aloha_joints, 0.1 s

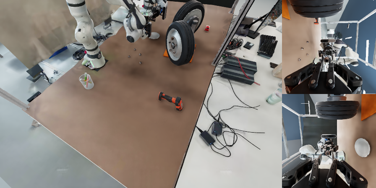R joints 32 4 8 -149 124 107 -68, 285 -21 264, -5 100 -1, -1 -1 -100, 42. L joints -45 4 1 -151 -132 108 72, 285 22 262, 3 -100 1, 0 1 100, 21. Camera 853 -1130 863, -29 48 -83, 87 50 -2
[-0.792, 0.065, 0.016, -2.644, -2.303, 1.880, 1.253, 0.23, 0.554, 0.070, 0.145, -2.600, 2.173, 1.871, -1.190, 0.48]

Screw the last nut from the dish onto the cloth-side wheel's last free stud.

[-0.792, 0.065, 0.016, -2.644, -2.303, 1.880, 1.252, 0.00, 0.569, 0.105, 0.159, -2.571, 2.225, 1.878, -1.225, 0.48]
